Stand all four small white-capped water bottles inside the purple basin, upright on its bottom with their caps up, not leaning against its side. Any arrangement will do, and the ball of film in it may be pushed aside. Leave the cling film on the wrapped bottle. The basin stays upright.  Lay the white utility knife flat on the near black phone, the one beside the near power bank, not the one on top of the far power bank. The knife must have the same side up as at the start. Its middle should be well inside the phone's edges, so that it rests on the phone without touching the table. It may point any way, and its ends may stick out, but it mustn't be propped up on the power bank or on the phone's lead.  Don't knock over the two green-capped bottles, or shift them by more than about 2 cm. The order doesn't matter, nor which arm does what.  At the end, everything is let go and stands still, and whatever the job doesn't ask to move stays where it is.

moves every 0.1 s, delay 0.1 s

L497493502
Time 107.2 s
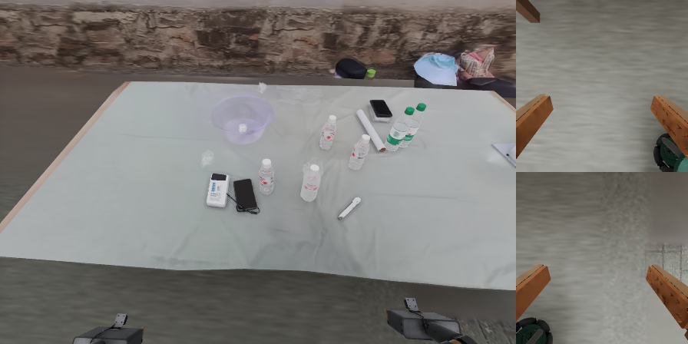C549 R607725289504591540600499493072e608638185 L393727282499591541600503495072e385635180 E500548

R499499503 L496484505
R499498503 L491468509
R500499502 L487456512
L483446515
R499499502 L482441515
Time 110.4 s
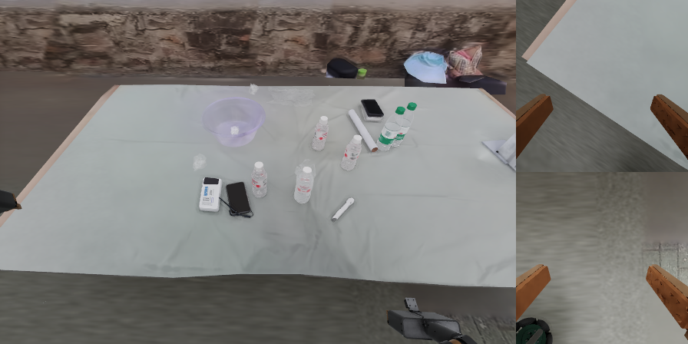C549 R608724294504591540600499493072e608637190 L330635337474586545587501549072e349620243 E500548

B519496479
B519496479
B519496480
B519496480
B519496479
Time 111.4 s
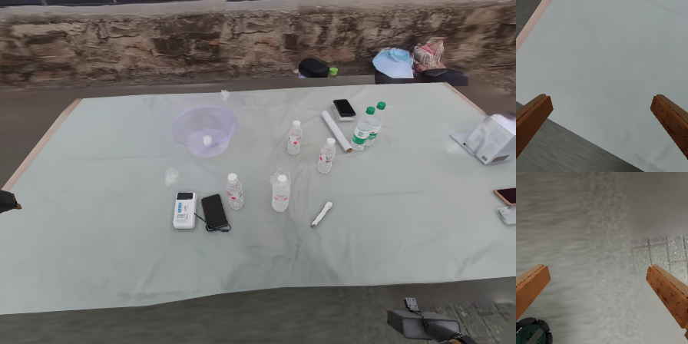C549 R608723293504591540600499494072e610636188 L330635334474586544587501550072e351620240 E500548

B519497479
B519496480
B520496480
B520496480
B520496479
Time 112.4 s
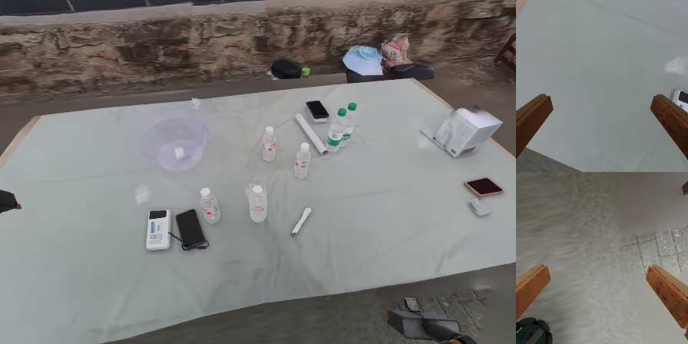C549 R605723289504591540600499494072e606636185 L328634332474586544587501549072e347619238 E500548

B520497479
B520496479
B520496479
B519496479
B519496479
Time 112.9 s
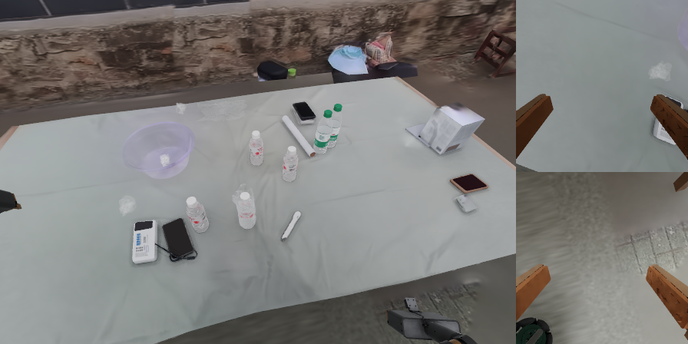C549 R609723292504591540600499494072e610636188 L331634335474586545587501549072e351620241 E500548

B519497479
B519497479
B520497480
B520497479
B520496480
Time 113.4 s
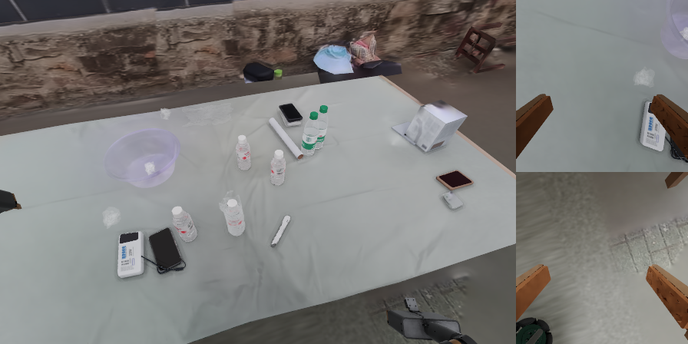C549 R609724292504591540600499494072e610637188 L331636335474586545587501549072e351621241 E500548

B520496479
B519496479
B519496479
B519497479
B520497479
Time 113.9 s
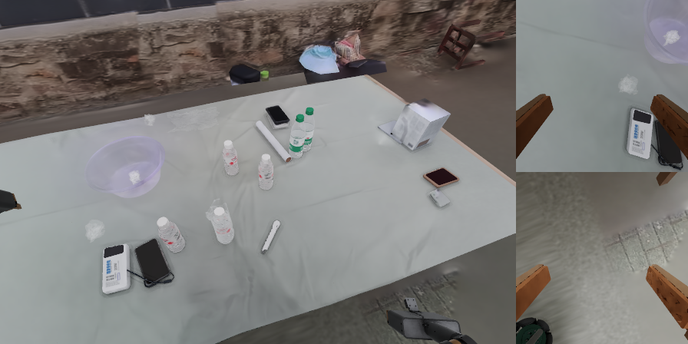C549 R606723293504591540600499494072e607636189 L328635336474586545587501549072e348620242 E500548

B520497479
B520497479
B520496479
B520496479
B519496480
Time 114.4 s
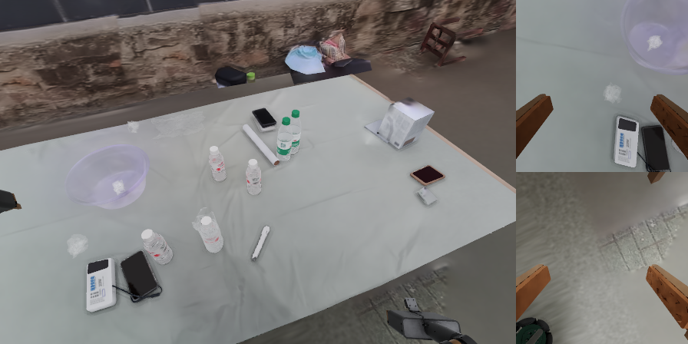C549 R608726291504591540600499494072e609639187 L330637333474586544587501550072e350622239 E500548

B520497479
B519497479
B520497479
B520497479
B520497479
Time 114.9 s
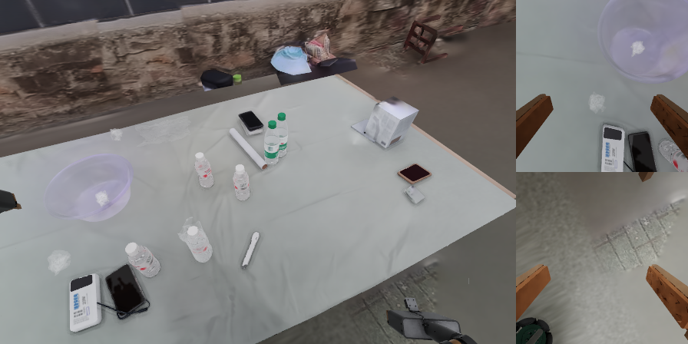C549 R609725291504591540600499494072e610637187 L331636332474586544587501550072e351621239 E500548

B520497479
B520497479
B520497480
B519496480
B519496479
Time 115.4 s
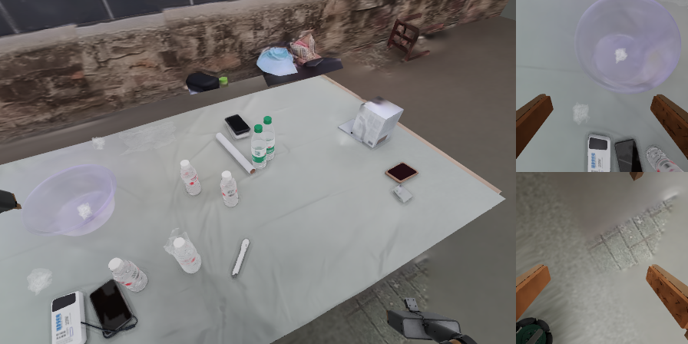C550 R606729289504591540600499494072e608642185 L328641330474586544587501550072e349626236 E500548

B519496479
B520497479
B520497479
B520497479
B520497479
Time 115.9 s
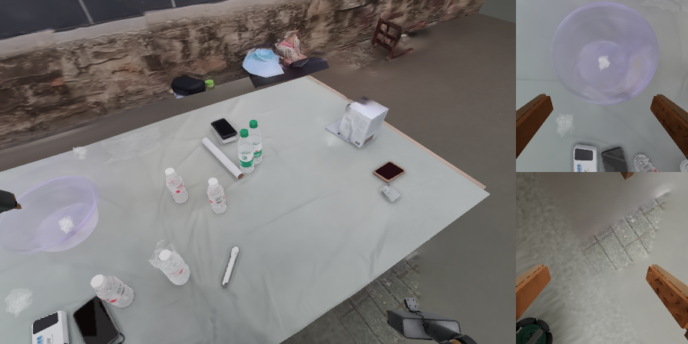C549 R609723292504591540600499494072e610636188 L332635336474586545587501549072e351620241 E500548

B520497479
B515498485
B510498491
B505499495
hold
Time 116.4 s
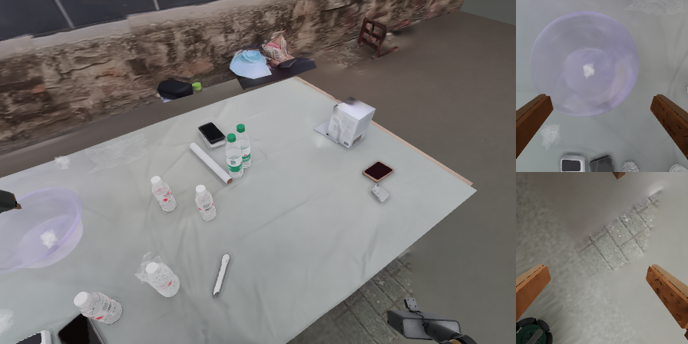C549 R609724291504591540600499494072e610637187 L331635333474586544587501550072e351621239 E501548

hold
hold
hold
E682558
E682558
E638523
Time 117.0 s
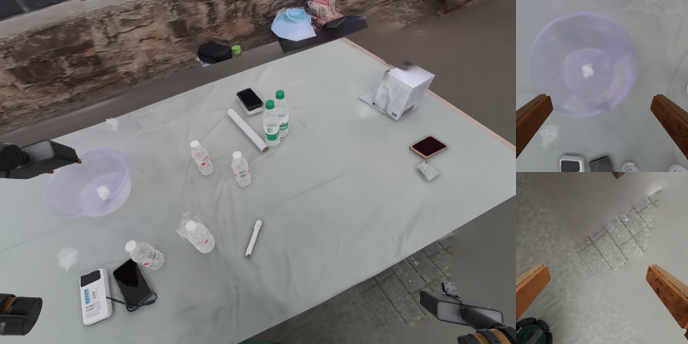C555 R616722280509591539598499480072e602635177 L347633362481586548593501536072e353618267 E512555

E568502
E516500
hold
hold
L501502493500501500500
L503504486499502500500
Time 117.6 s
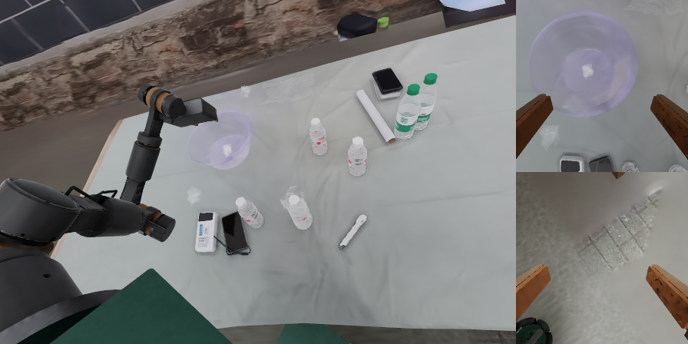C551 R624723226525591532581499441072e569636138 L414634412503585552600500494072e379620321 E536559

L507507473498503501500
L511510462497505501500
L514514451496506500500
L515515444496507500500
L515516441495508501500
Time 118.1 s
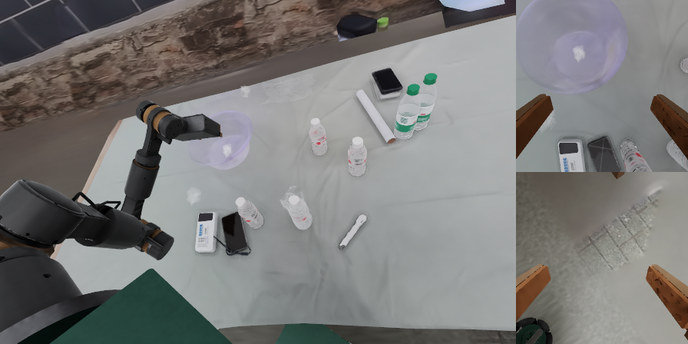C551 R624723226525591532581499441072e569636138 L418638393506588548599501486072e377625312 E536559

L515516441495507501500
L515515443495507501500
L515515443495507501500
L516515443496507500500
L516516441495507500500
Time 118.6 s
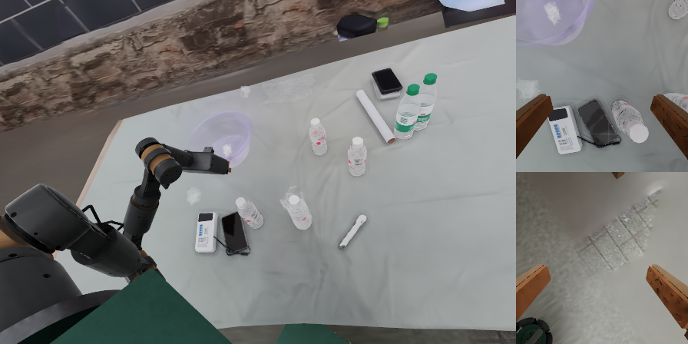C551 R624723226525591532581499441072e569636138 L425645362510591540596502473072e376631295 E536559

L514514447495506501500
L513512454496506501500
L509509467497505500500
L505506478498503500500e506504481
L502503490e507503489
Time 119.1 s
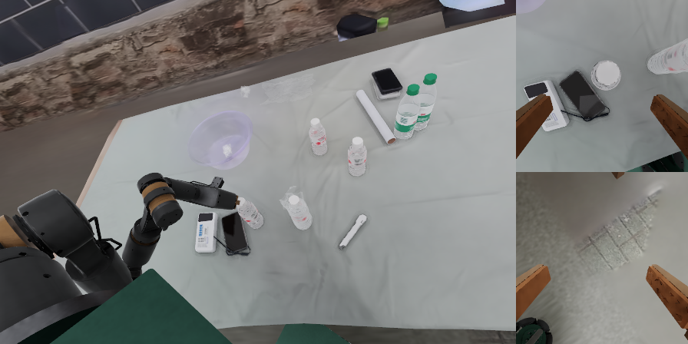C551 R624723226525591532581499441072e569636138 L431651339512594533593501463072e375634281 E536559

L502501497
hold
hold
L500504501500500500495
L501507503500500500495
L502512506500500500493
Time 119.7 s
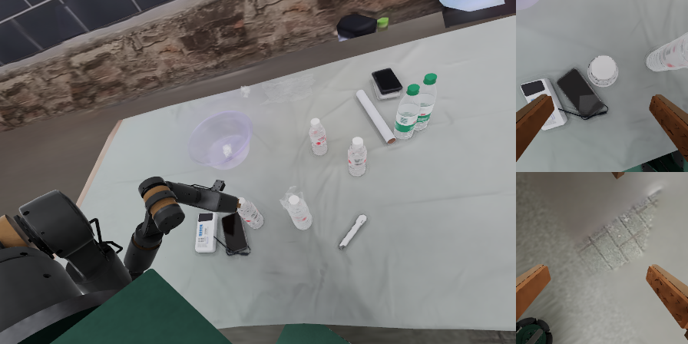C551 R624723226525591532581499441072e569636138 L431652338513594533593501463069e376635278 E536559

L503518509500500500495
L503522510499500500492
L504525512499500500493
L503523512500500501492e503501495
L502519510500500501495e504501495
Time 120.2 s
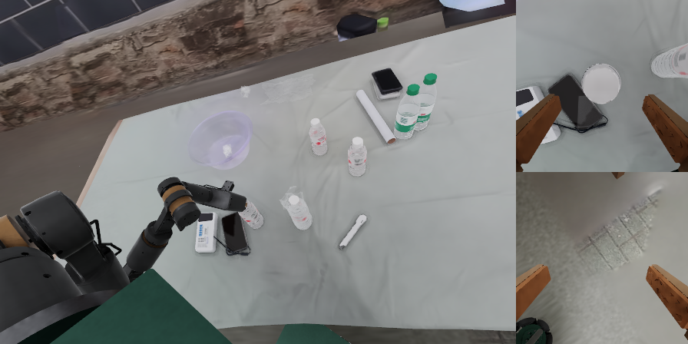C551 R624723226525591532581499441072e569636137 L434663343513594532593500462058e374634276 E536559

L503514506
L501509504
L501504502500500500465
L500501500500500500465
L500500500500500500474
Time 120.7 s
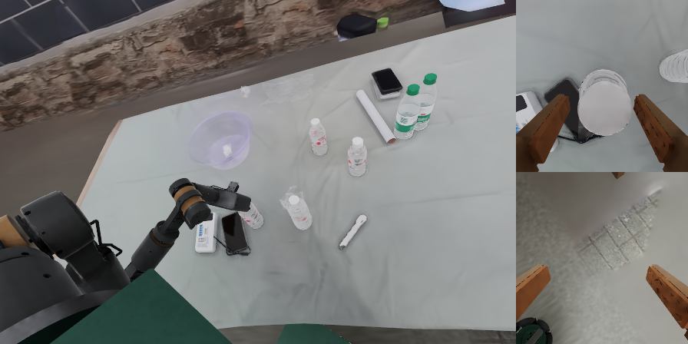C551 R624723226525591532581499441072e569636137 L434669346512594532593501462041e375634275 E536559

L500500500500500500485
L500500500500500500489
L500500500500500500489
L500500500500500500489
hold
L500492500
L500485500
L497470507
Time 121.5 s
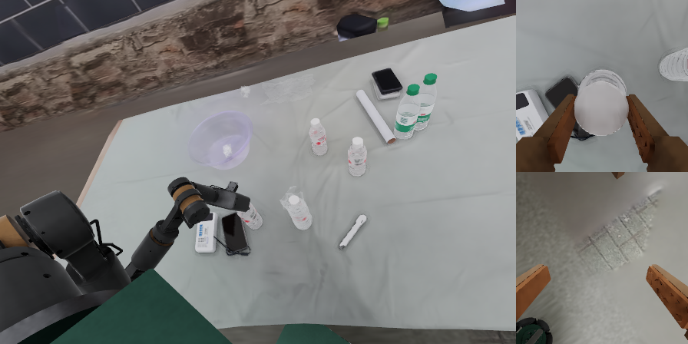C551 R624723226525591532581499441072e569636138 L434667345512594531593501463032e376634277 E536559

L494458513
L487456530501496499490
L481459543502492499490
L476461550502492500490
L476465549501493500490
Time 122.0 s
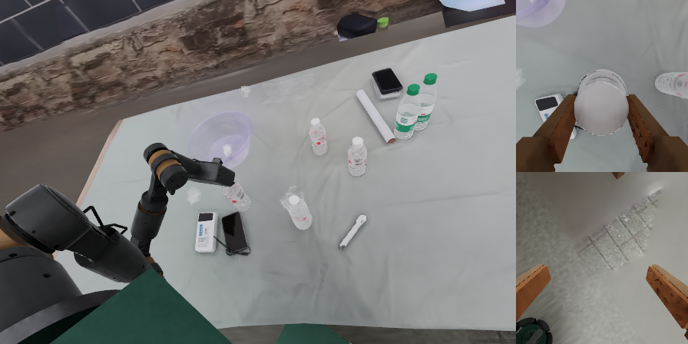C551 R624723226525591532581499441072e569636138 L428648358510594531595500469032e381633295 E536559

L475469551501493500490e507484544
L472472554501492500490e504481542
L472478553501492499490
L471482554501492500490
L471488554500491500490
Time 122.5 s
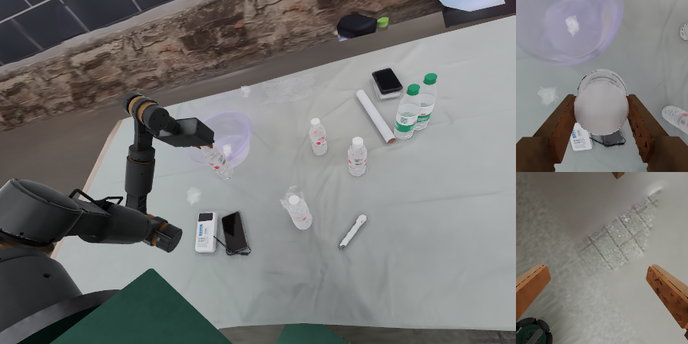C551 R624723226525591532581499441072e569636138 L414634386506594533598500482032e383623318 E536559

L470489556501491500490
L470493554500492500490
L469496556500491500490
L469498556500491500490
L470500554500492500490
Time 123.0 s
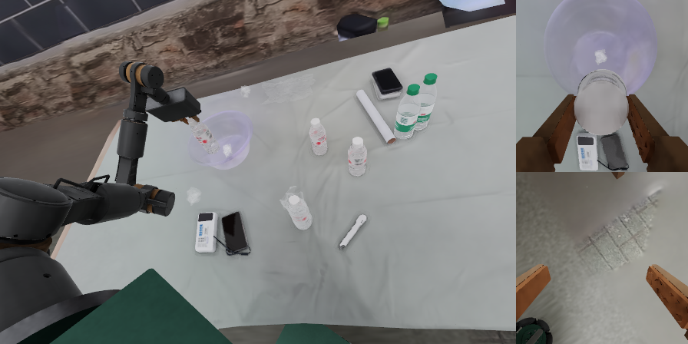C551 R624723226525591532581499441072e569636138 L400631417501594533600500498032e381610333 E536559

L472498550501492500490
L476500542499493501490
L483499529499496500490
L489498518500497500490
L495500509
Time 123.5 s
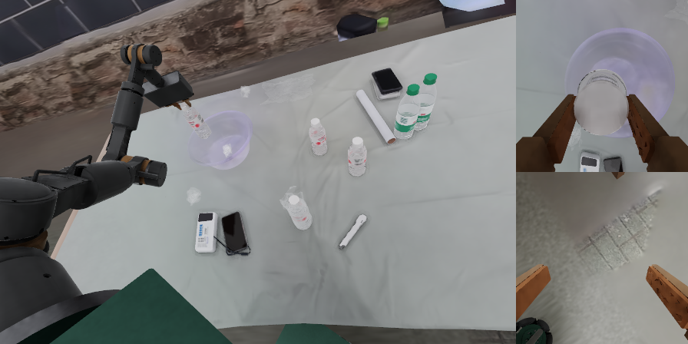C551 R624723226525591532581499441072e569636138 L388632439496594533600501509032e381597345 E536559

L499499503
hold
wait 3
L500506500
L500513500
L500526499
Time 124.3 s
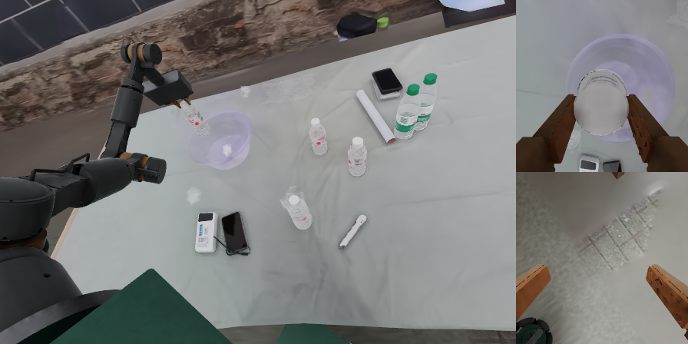C551 R624723226525591532581499441072e569636138 L388632441496594534599501511032e382596346 E536559

L500537499
L499545498
L499551498
L499548498
L499543498
